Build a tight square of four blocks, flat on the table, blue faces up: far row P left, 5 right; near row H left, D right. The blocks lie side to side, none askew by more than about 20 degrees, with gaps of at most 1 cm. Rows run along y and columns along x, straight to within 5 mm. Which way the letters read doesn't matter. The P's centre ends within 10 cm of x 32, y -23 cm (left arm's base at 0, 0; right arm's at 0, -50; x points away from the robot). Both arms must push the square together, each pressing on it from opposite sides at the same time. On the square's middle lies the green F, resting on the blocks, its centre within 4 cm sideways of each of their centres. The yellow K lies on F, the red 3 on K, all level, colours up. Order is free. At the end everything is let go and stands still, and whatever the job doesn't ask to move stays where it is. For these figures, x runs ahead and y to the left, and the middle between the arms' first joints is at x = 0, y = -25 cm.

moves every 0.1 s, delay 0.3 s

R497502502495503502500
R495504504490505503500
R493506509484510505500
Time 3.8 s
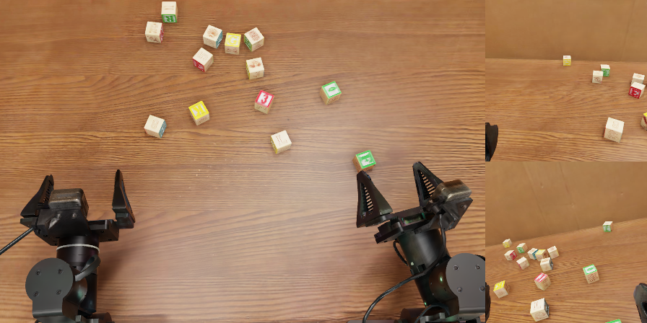C572 R551678305470499595591530529098 L439680302487508599599501512097

R495499513484515507500
R496498516484519508500
R499497518484522509500
R498494519485523510500
R496492519486522511500
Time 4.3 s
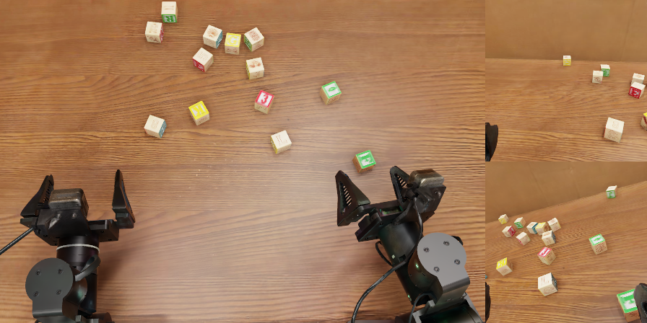C572 R543686305470520593591536521098 L439680302487508599599501512097

R494494518486521512491
R491495518486520512491
R488496518486519513483 L505502509495503501500
R485497519486518513487 L510505518491505502500
R486495517488517512481 L515508528488506502500
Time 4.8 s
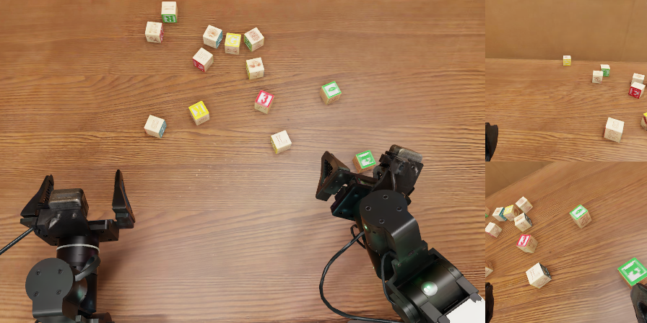C572 R539690311488546588590542490091 L439680302487508599599501512097

R486495516490515511487 L519499533490507504500
R487495515491514511494 L519494538492506504500
R489493512495510509500 L511491528496503504500
R488495511495509509500 L511492529496503504500
R487497511493509508500 L513491533496503504500
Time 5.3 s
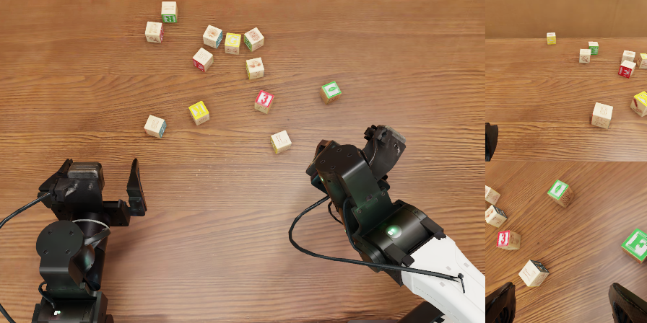C572 R534694316500567575583542463064 L445686311496525597600502504097

R485499513491509508500 L517491542495505504500
R487497512494507508500 L513492532497503504500
R487497512494508508500 L513490533498504504500
R487499511492509507500 L516491537497505504500
R486501514490510508500 L519494543494506504500
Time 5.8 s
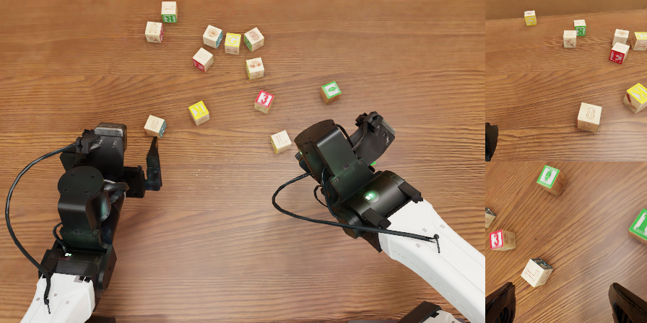C572 R530696318503576565576541449064 L451690322501540592600505497097

R489499512493508507500 L515494532496505503500
R490499512493508508500 L516494533496505503490
R489500512491509507500 L519496536495506503490
R487502514490510507500 L523498543493507503495
R488501513493508507500 L517495533496506502500
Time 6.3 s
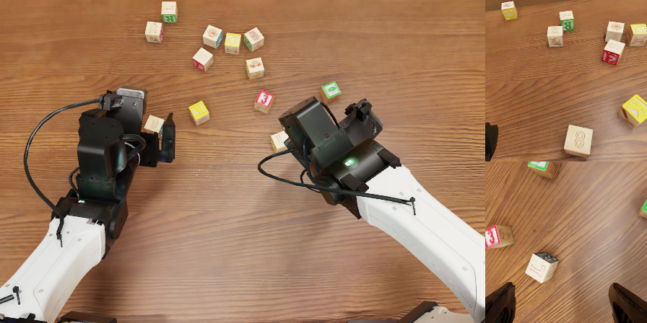C572 R526698321504584554570536438064 L456692335504550587599508491094

R489501512493509507500 L519495534497507502486
R489501512491509507500 L521497537495507502486
R486503514489510507500 L525500543493509502494
R489502512492508506500 L520497533496507501500
R488502512493509506500 L521496534496507501487
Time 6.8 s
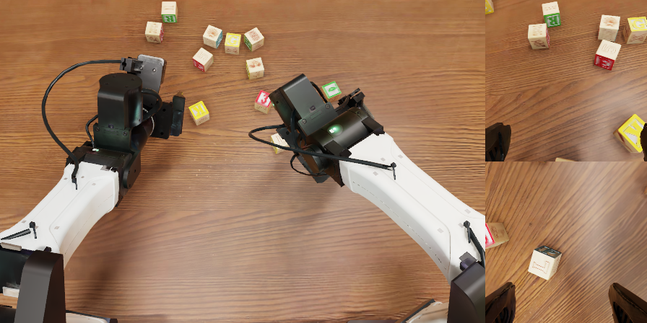C572 R523700323504591541563530428064 L462695347507561579598510484077

R488502511491509506500 L523498536494508501487
R487504514489510507500 L526500544493509501493
R490504512492508506500 L521499533496508501500
R489504511492509506500 L521499534497508501486
R488503511490509506500 L523500536494508501486
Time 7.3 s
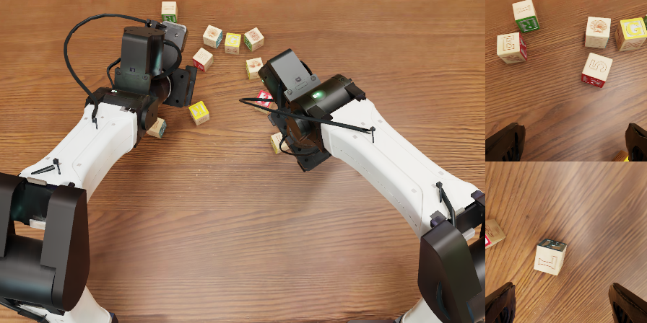C572 R519702326503596527555521419064 L469699360510572568597509476062

R487505512489510506500 L525502541494508501494
R489505511492508506500 L521501533496507500500
R491507509492508506500 L518502527497507500500
R492507507492508505500 L516503524496507500500
R493509507492508505500 L515504523497507500500
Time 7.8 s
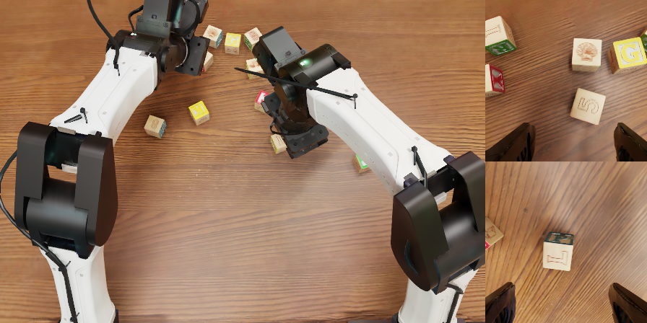C572 R515704329499599513547512413064 L475702373512581557595508469048

R494508506493507504500 L515506519497507500500
R496504506496506503500 L512503513499506500500
R497505506498504503500 L510502511501505499500
R498507505499503502500 L509503510502504499500
R500509505499503501500 L508505509502503499500
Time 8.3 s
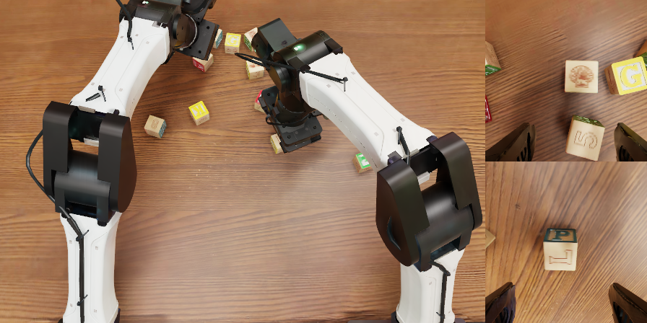C572 R513707331496600503541504409064 L478705380514586549593506463048

R500512505499503501500 L508508509501503500500
R501514504499503500500 L508508510502503499500
R502515502499503500500 L508506510502503499500
R503514500498503500500 L507503508502502499500
R503511500498503499500 L507500508503502499500
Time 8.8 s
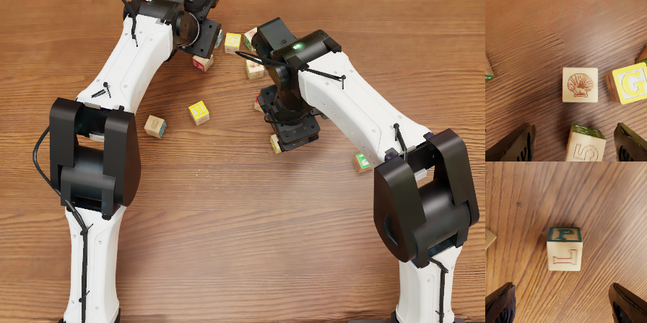C572 R512708331495600503540505409064 L479707382515586548592506462048

R502508501498503500500 L507498508503502499500
R502508501498503500500 L507499507502502499500
R502508501498503500500 L506499506
R502508501498503500500 L506499506502502499500
R502506501 L505500503
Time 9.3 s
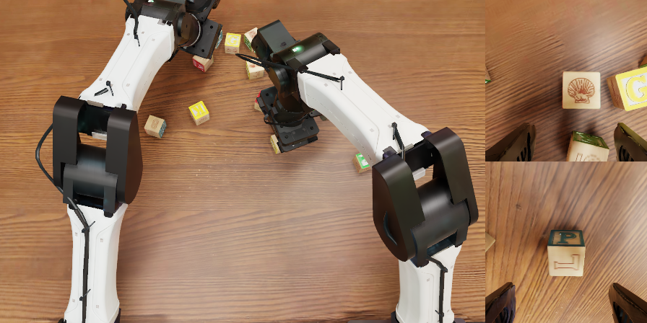C572 R512710331494600503540505408064 L480709382515586549592506462048

R501503500 L504500502
L503500502
L501500502
hold
hold
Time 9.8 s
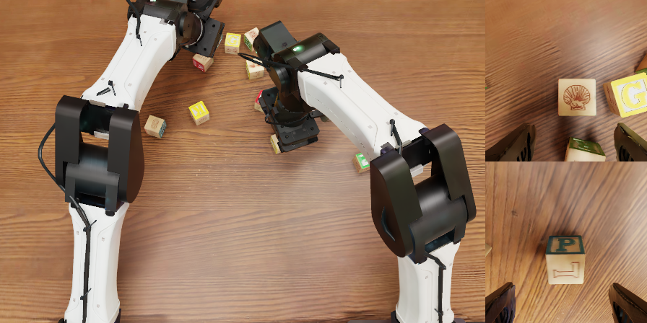C572 R512711332494600501538503407064 L481709383516585549592505461048

hold
R500510500500498499500 L499499500500500500492
R501520501 L499499500500500500492
R502525500500497499500 L500499500500500500495
R502525498499497499500
R502517498499496499500
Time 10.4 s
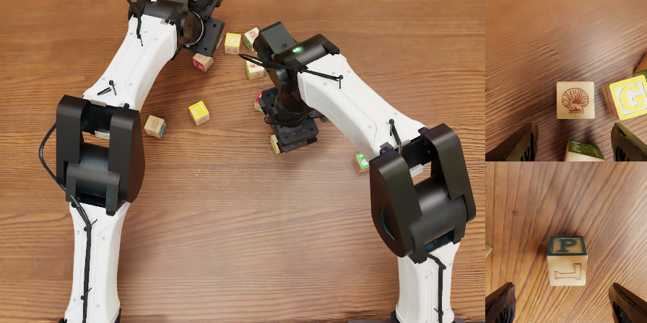C572 R512713332494600502537504407064 L481709384517585550592505460042

R502511499500497499500
R501506500500497500500
R501502500
hold
hold
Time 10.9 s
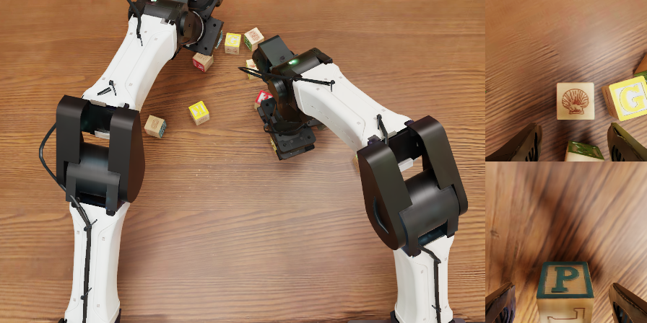C572 R512721332494600501538503408064 L481708384517585550591505460040

hold
hold
hold
hold
R500501500500499499460
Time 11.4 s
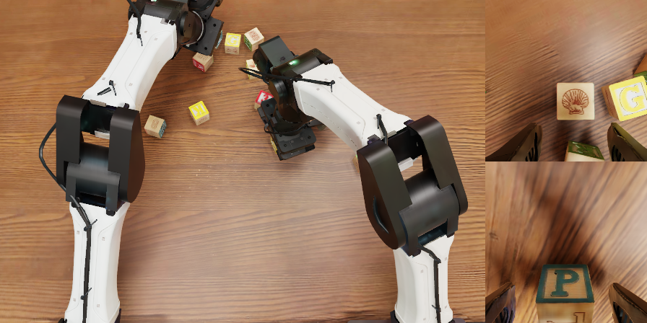C572 R512722332494600501539503408064 L481708384517585550591505460040

R500501500500500500460
R500500500500500500474
R500500500500500500488
R500500500500500500489
R500500500500500500489
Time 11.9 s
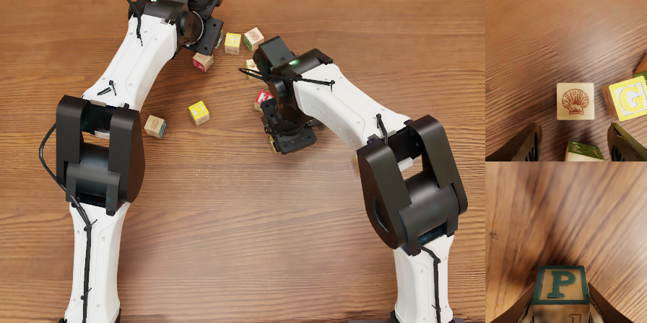C572 R512722332494600501540503409029 L481708384517585550591505460040

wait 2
R495486502504498500490
R490472503507495499490
R486462504510494499490
R486459502515490496490
R485458499520486495490
R487464495522485492490
R489475492521484490490
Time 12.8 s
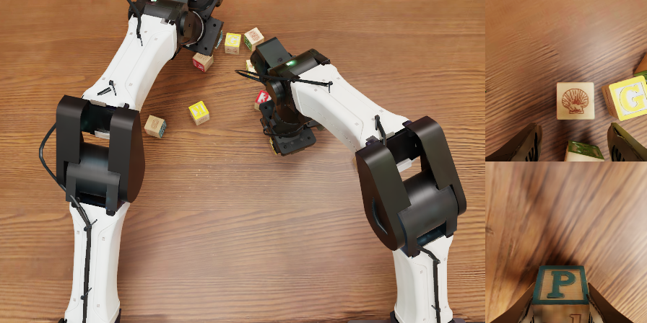C572 R512720331496600501543503410029 L481708384517585550591505460040

R493485493520485488490
R496490494519486487490
R498490495519487487490
R497489495519487488490
R495485495521486488490
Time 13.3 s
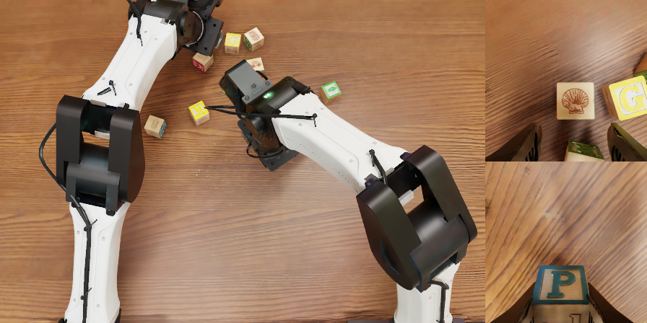C572 R506716326503598522561515422029 L481708384517585550591505460040

R492481495522485488490
R491477495522484489490
R490476496523484489490
R491476496523485489490
R491477495523485489490
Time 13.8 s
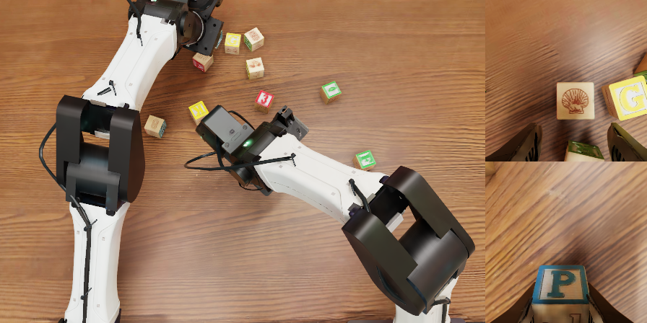C572 R504720321511590541577518439029 L481708384517585550591505460040

R491477495523485488490
R490476495523485488490
R490475494523485489490
R490475493522485489490
R491474493522485488490
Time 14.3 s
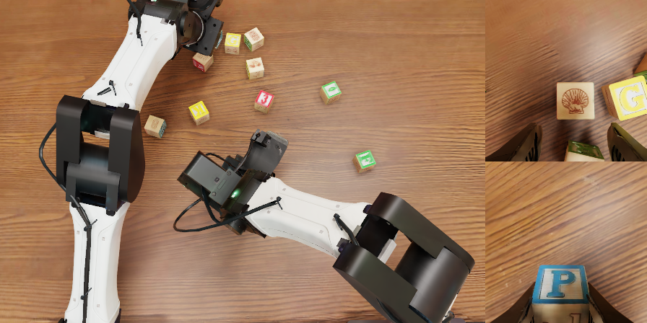C572 R499720316510577563591519462029 L481708384517585550591505460040

R490475493522486488490
R490476492522486488490
R490476492522486488490
R494482497521487487490
R497488501519488487490
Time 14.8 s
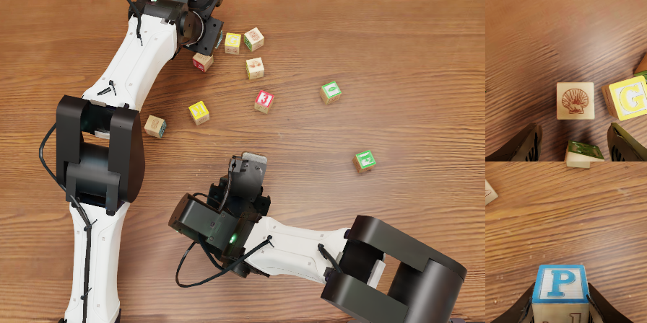C572 R495719312503559581598513487029 L481708384517585550591505460040

R502495505513493487490
R506502504507496486490
R505502505504499491490
R503499506503500496490
R503500507503501498490
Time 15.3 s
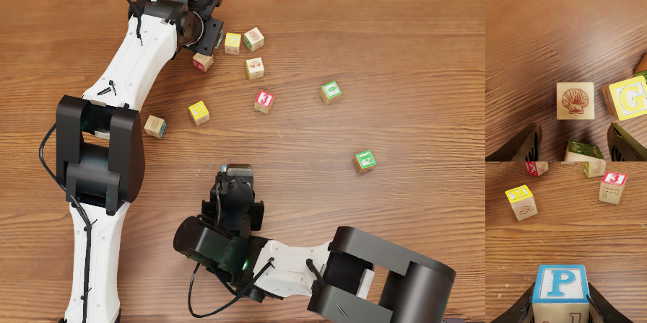C572 R491717313493541591600506505029 L481708384517585550591505460040

R503500509502502498490
R503500506
R501497504
R499495503
R499494503
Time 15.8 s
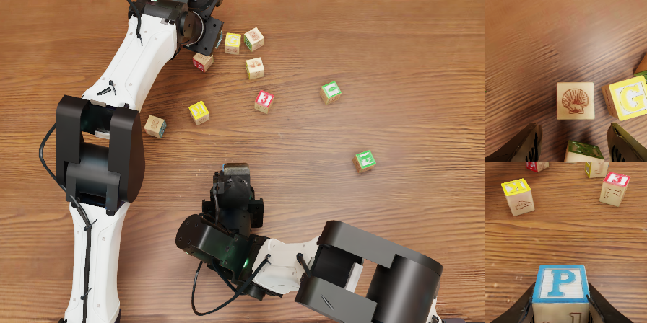C572 R492719314494540592600500507029 L481708384517585550591505460040

R499494503
R499494503
R498495503
R498495502
R498496501
R499498501
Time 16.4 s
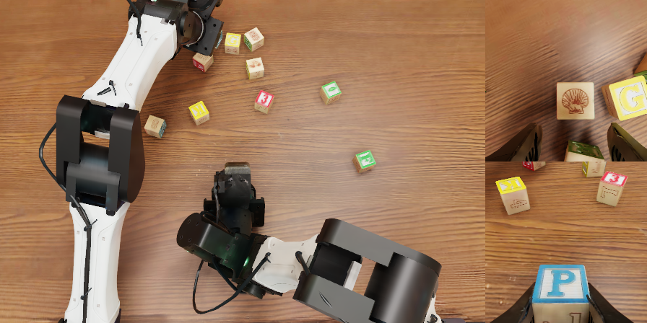C572 R493720315495540592600499506029 L481708384517585550591505460040

R499498500
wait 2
R500502504 L500507503
R500505509 L501513506
R501510511 L502517508
R501516510 L502521508
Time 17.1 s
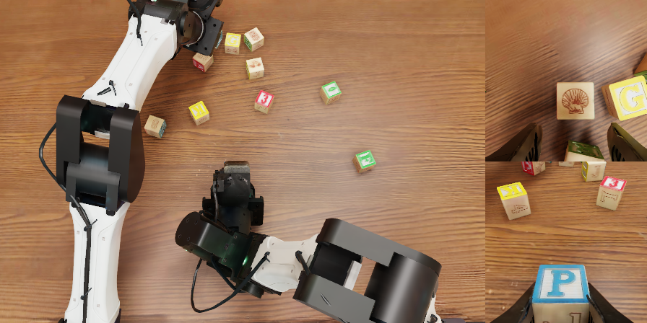C572 R492719315495538592600500506029 L481708384517585550591505460040

R500517506498498498490 L502520507
R498515504498497499490 L503517507
R498511501498497499490 L502514507
R498509499498497499490 L502513506
R499508498498498499490 L502511505
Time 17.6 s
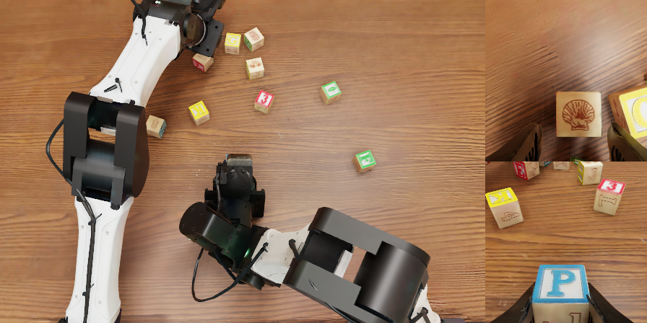C572 R493721320496536593600501504029 L482714386517585549591505460040

R499508498498498499490 L502510504
R499508498497498499490 L502507503
R499508498497498499490 L502506502
R499506498 L501505502
R500505499 L501505502
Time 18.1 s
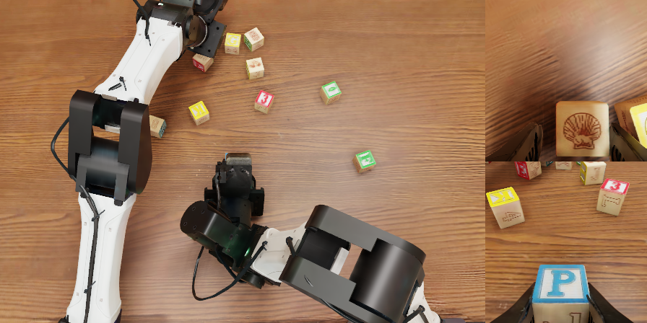C572 R493721321495536593600501505029 L482717388517585549591505460040

R501503499 L501505502
R501502500 L502505502
R501502500500500500524 L501504501
R501502500500500500524 L501503500
R501501499500500500515
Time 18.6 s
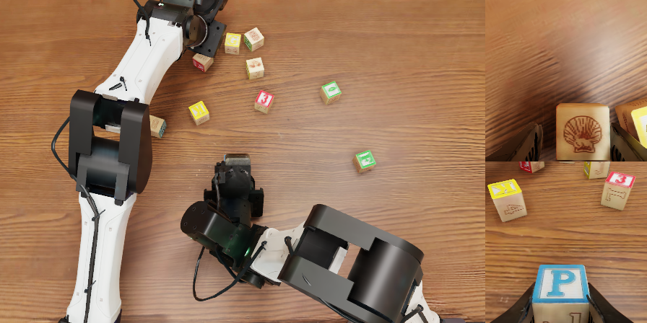C572 R492723320494538592600501506029 L482717388517585550591505460040

hold
hold
hold
R498486493501499500500 L500501500500500501477
R494473487502498500500 L500501500500500501477
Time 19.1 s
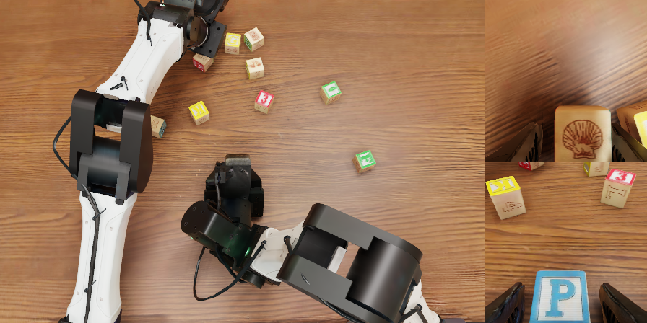C572 R492723320494538592600500506051 L483718388517585550591505460040

R495458486502498502500 L499501500500500501487
R493444486504499505500 L499500500500500500488
R496453490504501506500 L499500500500499500488
R498455491503502506506 L499500499
R500453490502502506506 L499501499
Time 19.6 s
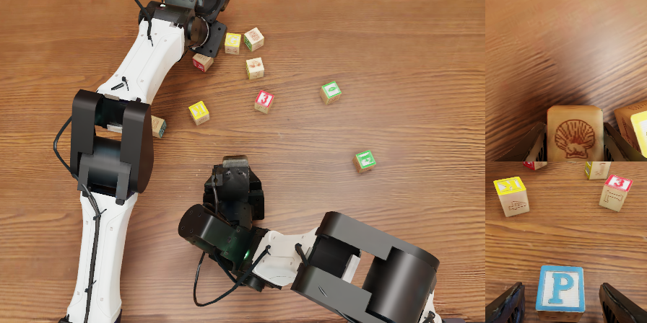C572 R493718317494541591600496509051 L483718388517585550591505460029

R511458496500502507507 L499501499
R520467502499503509505 L499501498
R532485504495503506500 L500501498
R530498502494502502500 L500501498
R531499501493501502500 L500489498
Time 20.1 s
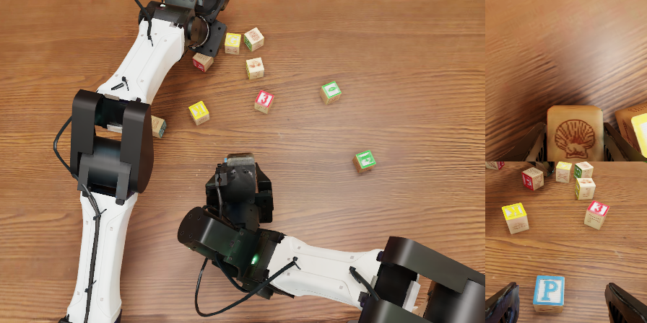C572 R496705313494542591600496508060 L483718388517585550591506460029

R533495501493499503500 L500477497500501500490
R539493503492499503500 L501466498501501499490
R539493501492498502500 L501456500503501499490
R538496499492496501500 L502447503505501498490
R539498498492496501500 L503438507507501498490
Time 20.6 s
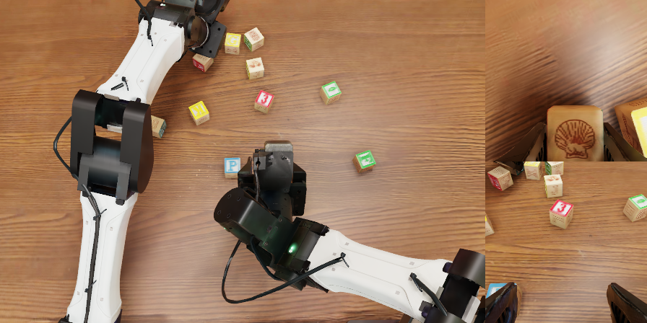C572 R510703315497549587600499503062 L483718387516586548592505460029

R527498497493496501500 L503438510509501498490
R526499497493495500500 L503443510508500498490
R530499497492495500500 L502452506505500498490
R538499497492496500500 L502457505504501499490
R526498497494495501500 L503466505504501499490
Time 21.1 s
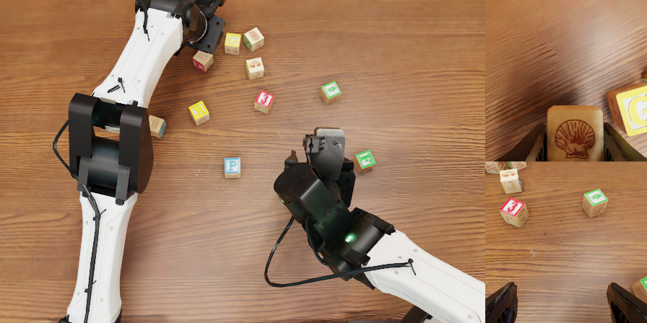C572 R527701317498557582600500502062 L482711386515588545591505460029

R524499497494494501500 L504474503504501498490
R528500497492494501500 L504481500504502499490
R535499497492494501500 L504480497504503499490
R522497498495493501500 L504479497504503499490
R512495499496492502500 L508480484504505499490
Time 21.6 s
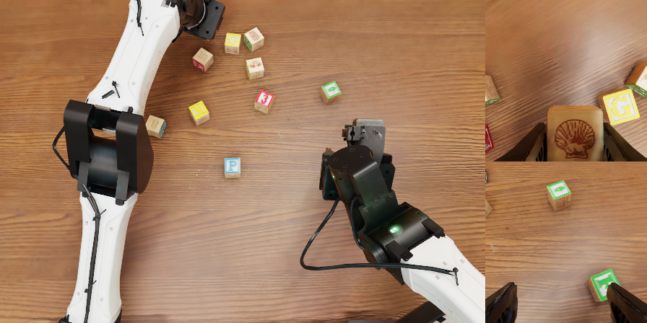C572 R543700317500565576600500500062 L482701387515587547591505460030

R509494499495493502500 L514479474505508498490
R509491502496494502500 L516481467504509499490
R502486506501495502500 L518481464504510499490
R496488506502495502500 L518483462504510498490
R494490504502496502500 L518485459504510498490
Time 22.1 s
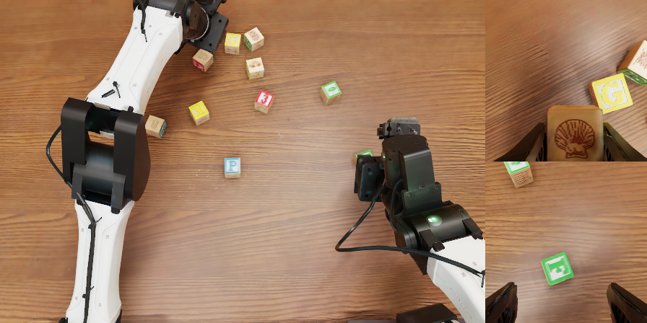C572 R556703315500574567600499501062 L484705381517587546590505457030

R496490504502497502500 L515483469504508498490
R496490504502498501500 L515483469503508498490
R496490504 L516485467504509498490
R497491504 L517487461503510498490
R497495502 L516486469503509498490
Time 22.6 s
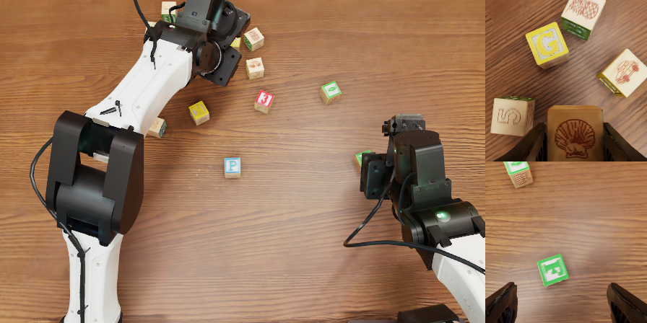C572 R557702315497574567600500504062 L491707366520587545586506449030

R498497500 L516486470504508497490
L516488468504508497490
L516489463503509498490
R499498500 L515488470503508498490
R500498501 L512490477503507497490
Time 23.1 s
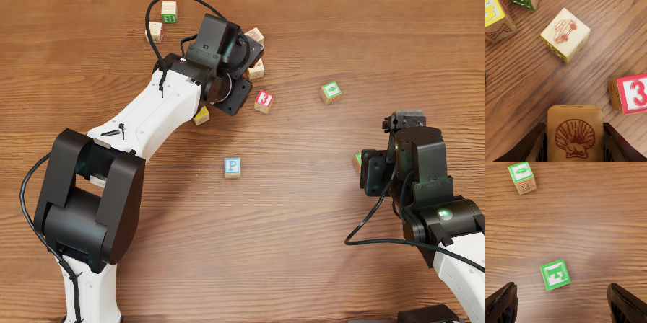C572 R556700316496574567600501505062 L496709352524587543582506442030

L509493483503507497490
L507495484503507498490
L507493487503507498490
L506492492503505498490
L505491497503504497490
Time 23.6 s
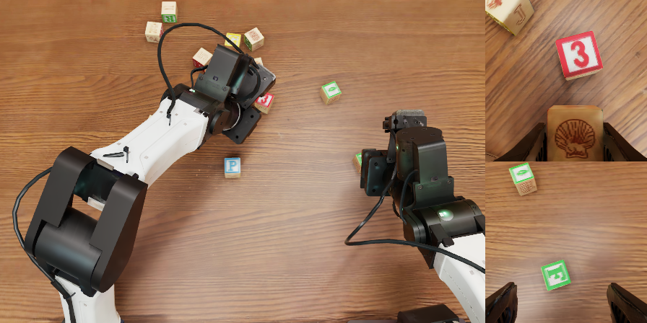C572 R556699316496573568600501505062 L500712341527587541577506437030

L504492499503503497490
L504494498503503497490
L503497498502503498490
L503499497501503498490
L503497498501503498490
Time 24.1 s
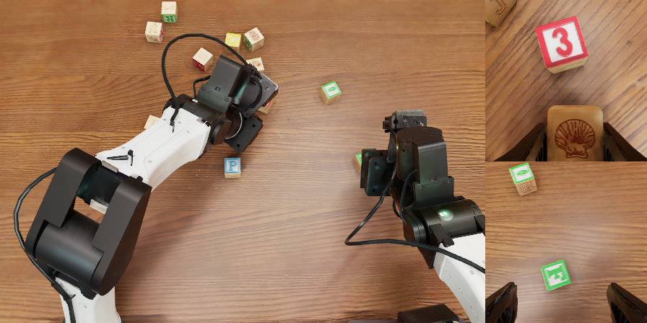C572 R556699316496573568600501505062 L501714339529586542576506435030

L502497497501503499490
L502497496500503499490
L503497497500503499490
L503496497501503499490
L503496497501503499490
